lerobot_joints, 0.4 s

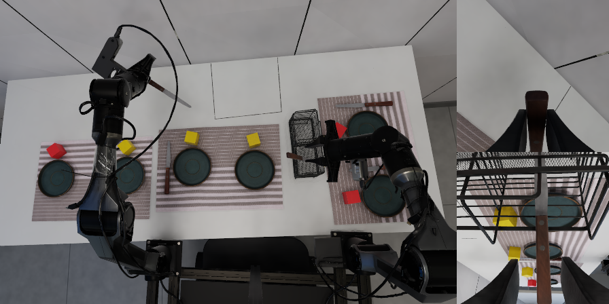R joints 0 89 -56 42 63 72, 284 -176 188, 8 60 -80, -100 7 -5, 33. L joints -4 110 -112 7 62 -52, 511 282 288, 56 5 -83, 60 -71 36, 15. Camera 146 -9 979, 20 8 -98, -5 -99 -9
{"right_j1.pos": 0.4, "right_j2.pos": 89.2, "right_j3.pos": -55.6, "right_j4.pos": 41.8, "right_j5.pos": 63.4, "right_j6.pos": 72.4, "right_grip.pos": 33, "left_j1.pos": -4.1, "left_j2.pos": 110.3, "left_j3.pos": -111.7, "left_j4.pos": 7.1, "left_j5.pos": 61.6, "left_j6.pos": -52.2, "left_grip.pos": 15}

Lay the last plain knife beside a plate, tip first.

{"right_j1.pos": 0.6, "right_j2.pos": 88.5, "right_j3.pos": -55.6, "right_j4.pos": 42.2, "right_j5.pos": 63.8, "right_j6.pos": 72.9, "right_grip.pos": 34, "left_j1.pos": 2.7, "left_j2.pos": 110.6, "left_j3.pos": -109.4, "left_j4.pos": 8.7, "left_j5.pos": 62.7, "left_j6.pos": -59.5, "left_grip.pos": 10}
